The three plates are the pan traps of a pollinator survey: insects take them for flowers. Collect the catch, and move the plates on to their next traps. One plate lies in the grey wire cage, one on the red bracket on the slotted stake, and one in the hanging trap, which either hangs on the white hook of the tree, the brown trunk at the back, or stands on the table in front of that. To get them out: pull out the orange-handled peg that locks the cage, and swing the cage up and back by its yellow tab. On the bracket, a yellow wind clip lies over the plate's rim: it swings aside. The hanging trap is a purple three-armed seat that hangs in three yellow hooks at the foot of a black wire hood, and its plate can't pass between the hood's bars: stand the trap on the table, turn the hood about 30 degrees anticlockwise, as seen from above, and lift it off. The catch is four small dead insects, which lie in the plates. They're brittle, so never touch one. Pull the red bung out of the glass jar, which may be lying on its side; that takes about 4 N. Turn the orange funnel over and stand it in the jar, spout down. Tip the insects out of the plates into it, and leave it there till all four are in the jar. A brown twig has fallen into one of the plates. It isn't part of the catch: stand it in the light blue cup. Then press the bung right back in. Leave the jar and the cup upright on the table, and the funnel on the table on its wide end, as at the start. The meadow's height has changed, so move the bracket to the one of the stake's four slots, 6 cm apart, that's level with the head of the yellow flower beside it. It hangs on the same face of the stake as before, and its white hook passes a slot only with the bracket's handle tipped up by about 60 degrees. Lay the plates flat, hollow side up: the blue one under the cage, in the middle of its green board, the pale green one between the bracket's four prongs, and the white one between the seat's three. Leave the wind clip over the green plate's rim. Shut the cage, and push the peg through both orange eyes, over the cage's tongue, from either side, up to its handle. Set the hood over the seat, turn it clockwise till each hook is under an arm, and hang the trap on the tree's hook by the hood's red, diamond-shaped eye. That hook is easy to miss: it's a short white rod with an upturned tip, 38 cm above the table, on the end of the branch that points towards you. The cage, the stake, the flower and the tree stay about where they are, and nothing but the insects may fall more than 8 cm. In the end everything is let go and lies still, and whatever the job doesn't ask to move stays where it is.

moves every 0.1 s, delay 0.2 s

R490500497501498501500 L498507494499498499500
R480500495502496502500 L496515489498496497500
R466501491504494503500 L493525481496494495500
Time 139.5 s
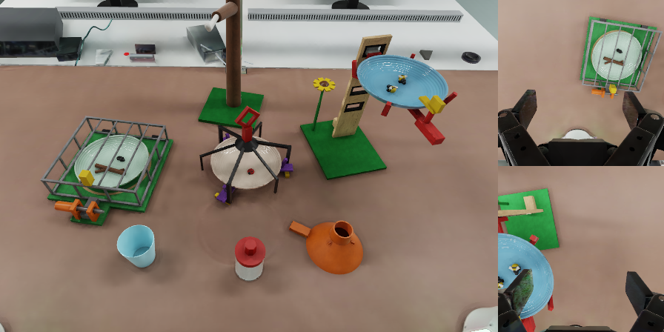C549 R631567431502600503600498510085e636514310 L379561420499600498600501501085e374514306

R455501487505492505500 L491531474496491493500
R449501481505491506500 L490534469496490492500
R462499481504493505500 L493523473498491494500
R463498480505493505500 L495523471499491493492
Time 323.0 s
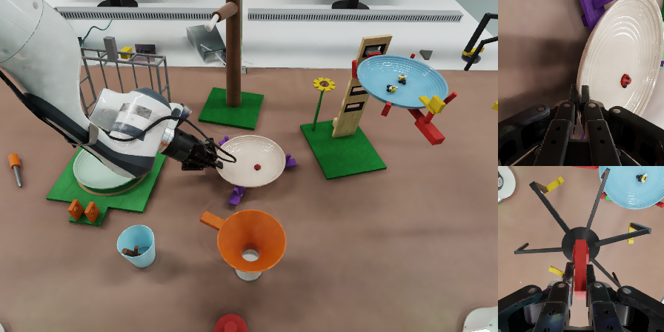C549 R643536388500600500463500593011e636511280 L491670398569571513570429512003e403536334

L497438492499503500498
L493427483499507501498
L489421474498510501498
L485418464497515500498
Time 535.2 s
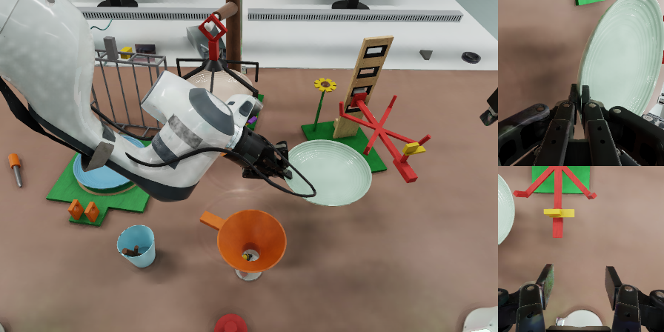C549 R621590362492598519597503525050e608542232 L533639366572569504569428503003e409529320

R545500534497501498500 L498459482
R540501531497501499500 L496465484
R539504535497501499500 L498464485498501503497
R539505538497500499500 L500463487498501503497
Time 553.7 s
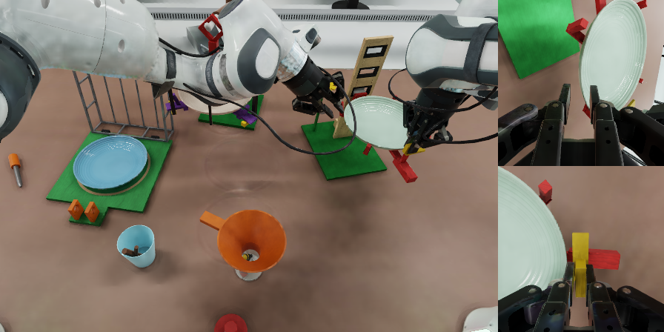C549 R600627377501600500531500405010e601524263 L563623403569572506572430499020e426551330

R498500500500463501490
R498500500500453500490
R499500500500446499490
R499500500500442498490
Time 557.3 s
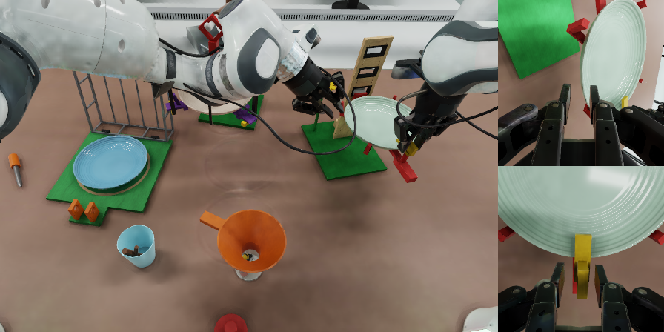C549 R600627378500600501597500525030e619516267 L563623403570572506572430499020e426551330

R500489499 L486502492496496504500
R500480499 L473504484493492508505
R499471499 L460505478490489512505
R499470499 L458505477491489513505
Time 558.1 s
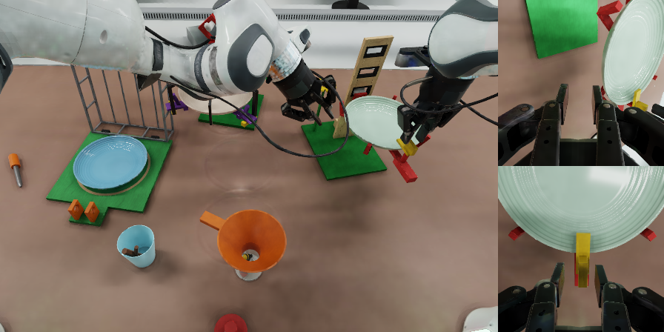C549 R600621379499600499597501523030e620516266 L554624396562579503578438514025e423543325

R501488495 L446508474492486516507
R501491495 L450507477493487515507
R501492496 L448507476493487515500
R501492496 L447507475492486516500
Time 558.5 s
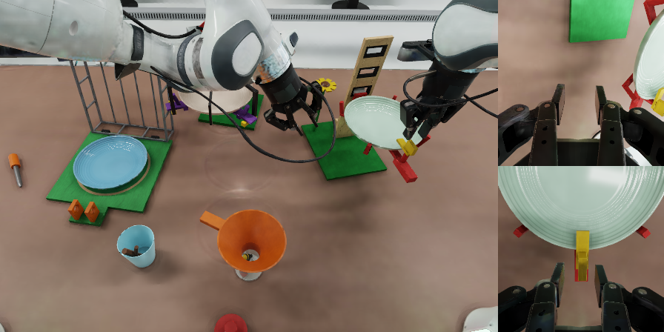C549 R600618378499600500597501523030e620516265 L543625389552586500582450528032e419535319

R502492496 L450506478493487515500
R502492496 L450505477492487514506
R502492496 L449505477492487512506
R501492496 L448506477492487511506
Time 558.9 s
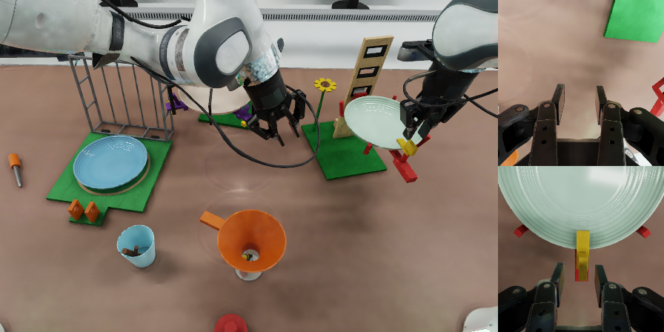C549 R600618378500600500597501523030e620516265 L531626382541591495584464541032e415529314

R501492496 L447506476490487507500
R501493497 L446505474488486504500
R501494497 L451504475488486501500
R501495497 L449503474487486498507
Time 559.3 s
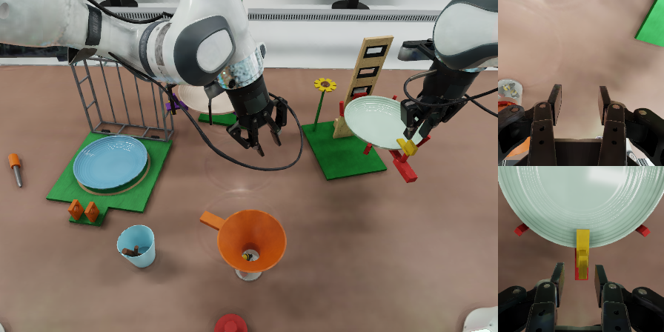C549 R600618378500600500597500523030e620517264 L520628375535593489581476553038e410525311

R501495497 L449503472486486495507
R501495497 L456502475488489495507
R501495498 L454502475488489494500
R501496498 L454502473488489493500
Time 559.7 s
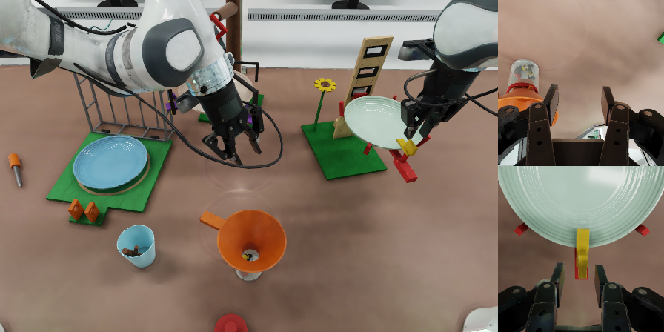C549 R600617378500600500597500523030e620517264 L508629368540589480573482566045e402520307

R501497499 L459502475489490494500
R501498499 L456502474488490494506
L455501472487489494506
L459501476489491495506
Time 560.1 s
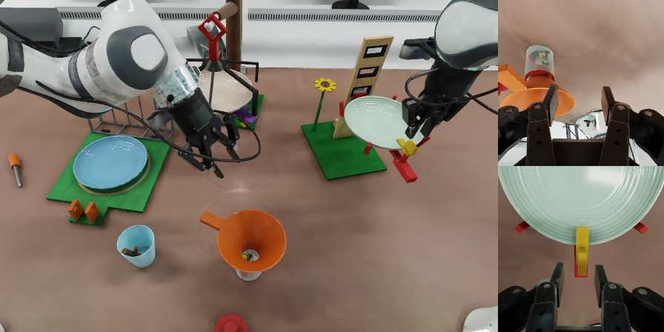C549 R600616378500600500597500523030e619517263 L499630363549583474565485574045e396517304

L456501475489490494500
L456501475488489494500
L459501477489490494500
L467506476490491495505
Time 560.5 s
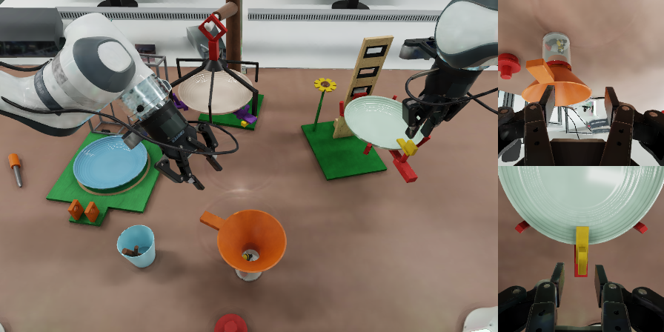C549 R600616377500600500597500523030e619517263 L489631355559574468556492583052e389514300

L478510477492493496505
L486512478493494497505
L489512481494495498500
L494511486497496500500
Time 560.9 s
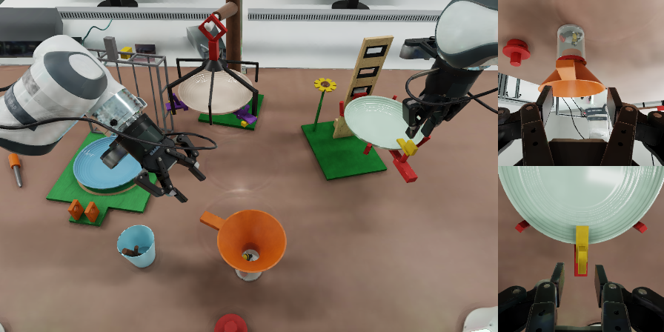C549 R600616377501600500597500523030e619517263 L482632350566567466549497587056e385513297

L497510490
L500509492
L501511493
L502513493
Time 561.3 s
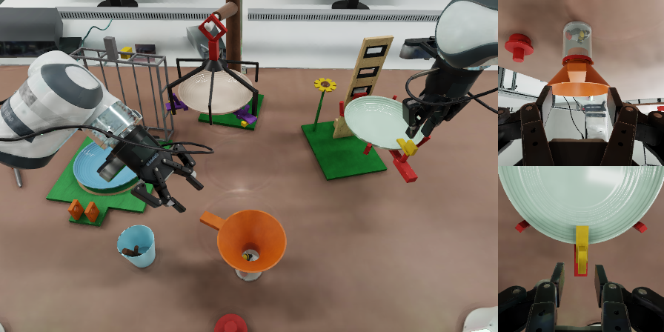C549 R600616377501600500597499523030e619517263 L481635345569563465546500589057e385513297

L502515494
L500516496501499503500
L499515498501499503500
L497514500501499503500
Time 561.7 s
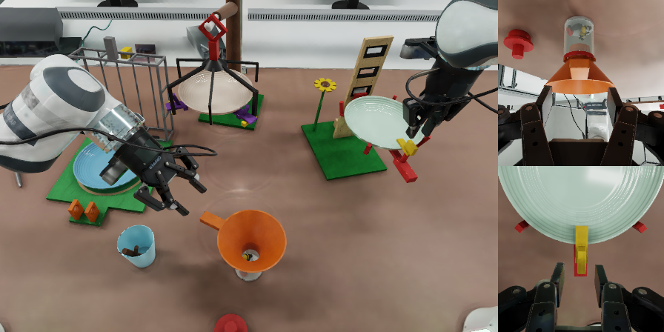C549 R600616377501600500597499523030e619517263 L483635343570562464546500589057e385513296

L497513501501499503500
L497512501501499503500
L497511501501499503500
L497511501501499503500
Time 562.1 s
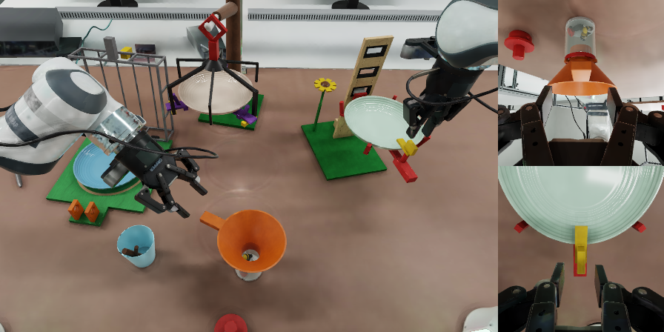C549 R600616377501600500597499523030e619517263 L483636343570562464546500589057e386513297

L497511501501499503500
L497511501501498503500
L497511501501498503500
L497510501501499503500
L498509500
L498509500
L498508500
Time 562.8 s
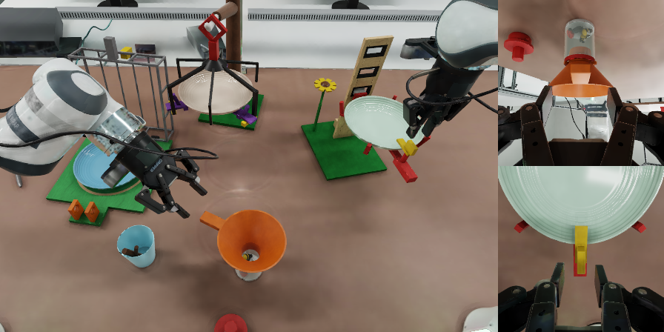C549 R600616377501600500597499523030e619517263 L483637343569563464546500589057e386513297

L498508500
L498508500
L498508500
L498508500
L498507500
L498505499
L498503500
hold
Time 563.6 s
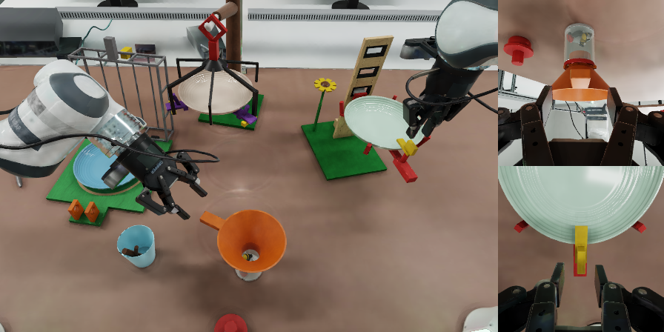C549 R600616377501600500597499523030e619517263 L483638343568564465546500589057e387513298

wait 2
L502503498
L505506497
L508508495
L511510494
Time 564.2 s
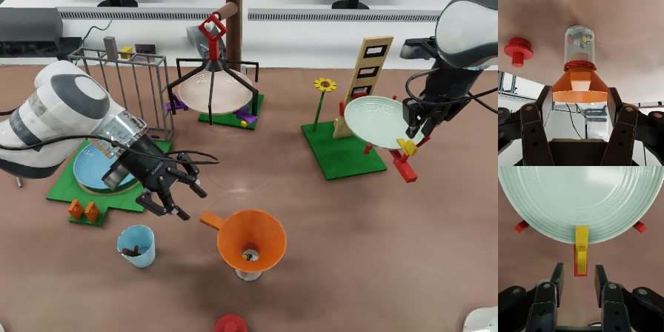C549 R600616377500600500597500523030e619517263 L483639343568564465546500589057e387513298

L513511494
L514511496
L511507499
L511506501
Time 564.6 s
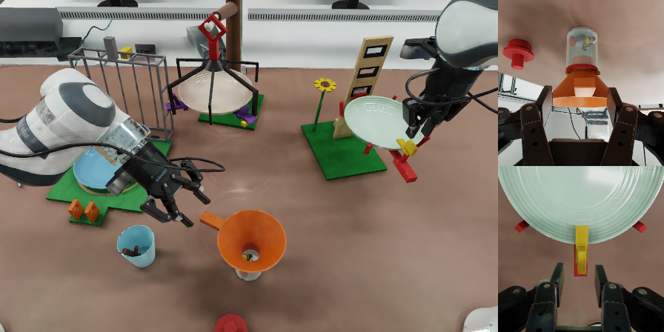C549 R600616377500600500597500523030e619517263 L485642341568565465545501589057e389514299

L512504502
L513504502
L511503502
L511504502
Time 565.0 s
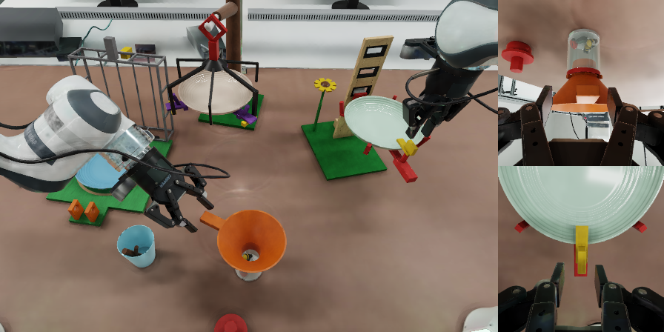C549 R600616377500600500597500523030e619517263 L487644339567565465545501589057e391514300

L511504502
L512505501
L511503502
L509501503
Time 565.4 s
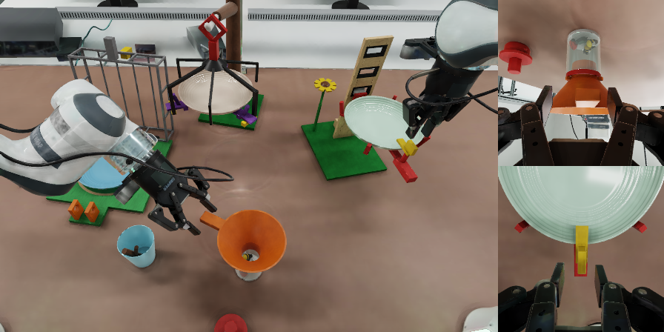C549 R600616377500600500597500523030e619517263 L488646338567565465545501589057e393515301

L508500504
L507499504
L506498504
L506498504
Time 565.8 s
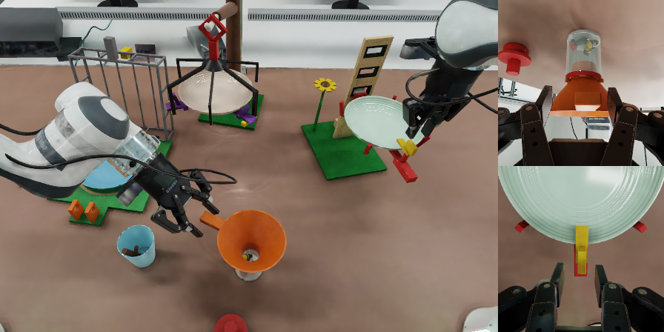C549 R600616377500600500597500523030e619517263 L489647338567565465546501589057e394515302

L506498504
L506498504
L506498504
L505499503
L503500502
L502501501
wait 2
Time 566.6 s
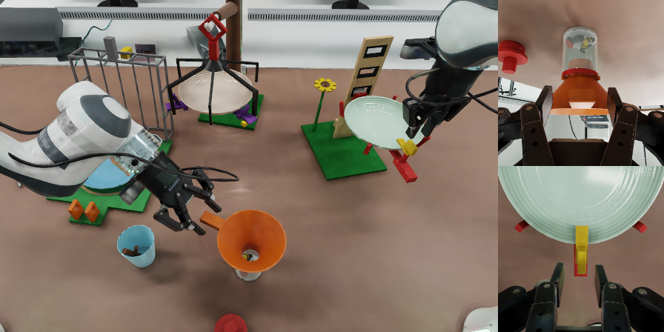C549 R600616377500600500597500523030e619517263 L491646339568564465545500589057e394516302

hold
hold
L500500500500500500460
L500500500500500500460
L500500500500500500460
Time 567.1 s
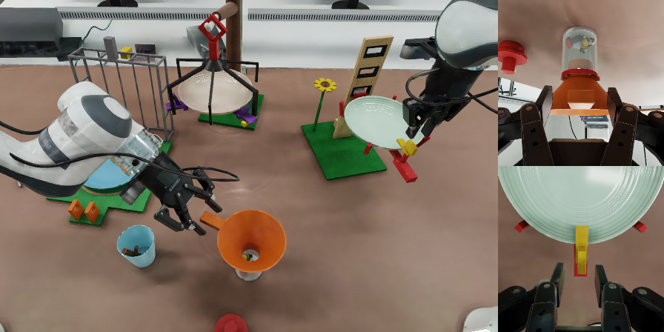C549 R600616377500600500597500523030e619517263 L491646339568564465545500589056e394516302

L500500500500500500461
L500500500500500500476
L500500500500500500476
L500500500500500500476
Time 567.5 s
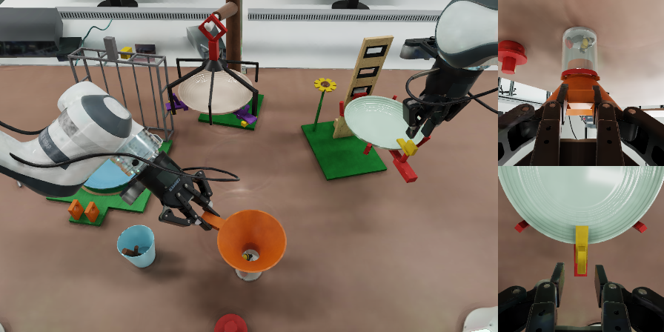C549 R600616377500600500597500523030e619517263 L491646339568564465545500589024e394516302

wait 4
L500494500
L500489500
L500483500
L499477500
L498472499
L496468498
L495457496
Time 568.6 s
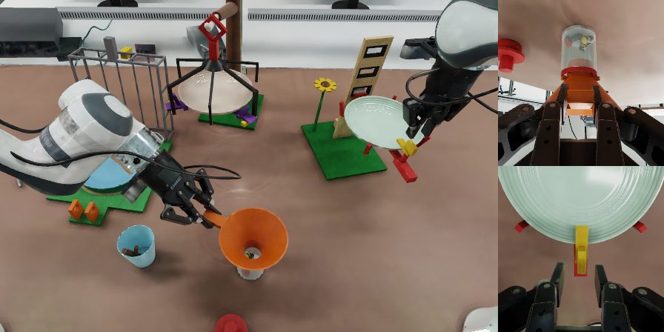C549 R600616377500600500597500523030e619517263 L492645340569564466545499589024e394516302

L494447495
L499442495504502505490
L503441495509503508490
L509453495515504511490
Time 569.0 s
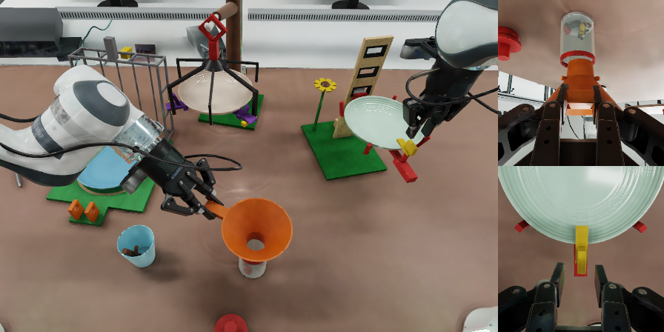C549 R600616377500600500597500523030e619517263 L493637341568565467545498589024e390514298

L513468497520504513490
L516481498522504515490
L517489500522504515490
L518491503522504515490
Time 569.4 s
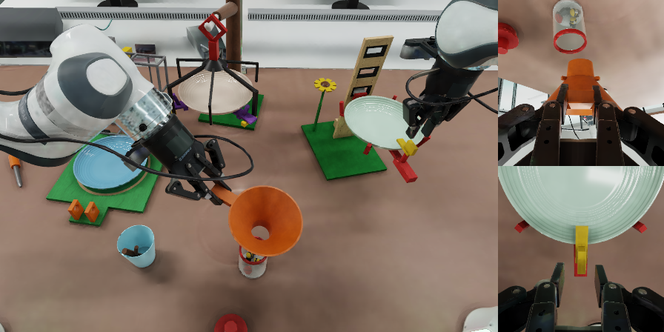C549 R600616377500600500597500523030e619517263 L498625341560576475550489586024e385512290

L518492506522504515490
L520494508522503515490
L522496509522503514490
L523498511522503514490
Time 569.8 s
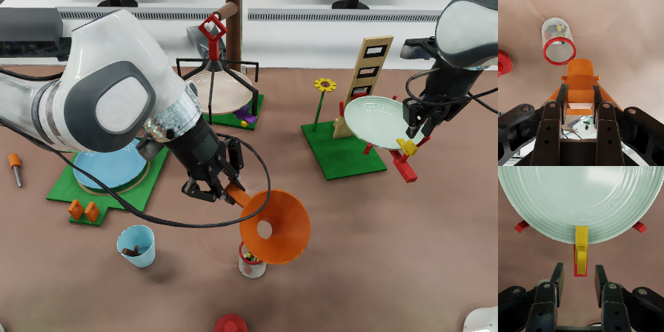C549 R600616377500600500597500523030e619517263 L504622340545589492558477578024e386512288

L523499513522503514490
L523499515522503514490
L522498516522502514490
L521498517522502515490
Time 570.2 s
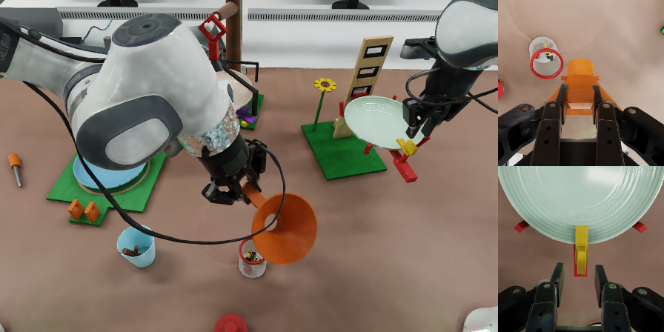C549 R600616377500600500597500523030e619517263 L511622340532594511567469567024e391513289

L521497517523502515490
L522496517524502515490
L523496517525501515490
L524496518525501514490
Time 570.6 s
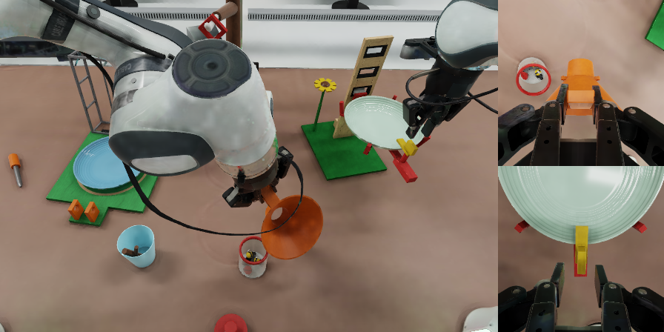C549 R600616377500600500597500523030e619517263 L518622341520593530576466555024e398515294

L525495519526501514490
L526495521527501513490
L526494522527501513490
L527494523528501512490
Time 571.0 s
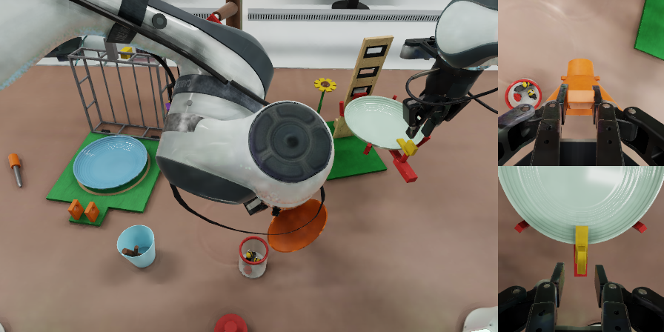C549 R600616377500600500597500523030e619517263 L525623341509587549584467543024e409520297

L527493524528501512490
L528493525529501512490
L528493525529502511490
L529493525530502511490
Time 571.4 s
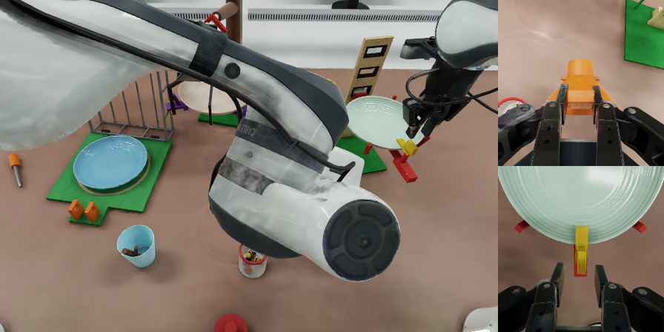C549 R600616377500600500597500523030e619517263 L532625342500574567591473530024e421528297

L529493524530503511490
L529495524530503511490
L530496523530504512490
L530500523530504513490
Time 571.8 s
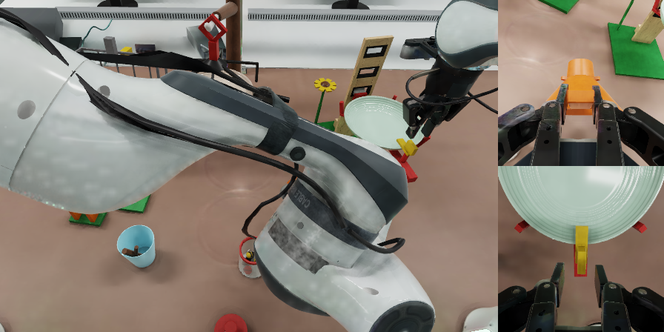C549 R600616377500600500597500523030e619517263 L539628344496556583596479519024e434538295

L531503522531504513490
L531508520530504512490
L531512519530504511490
L527513517526503508490
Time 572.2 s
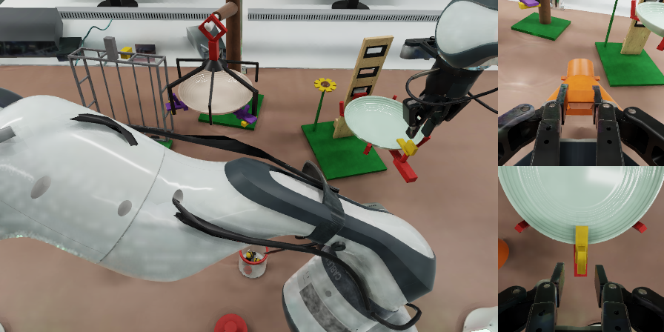C549 R600616377500600500597500523030e619517263 L545634346495537593599489510024e444551291

L522513515522502506490
L517509514517500502490
L513507512512500500490
L510510507504500498490
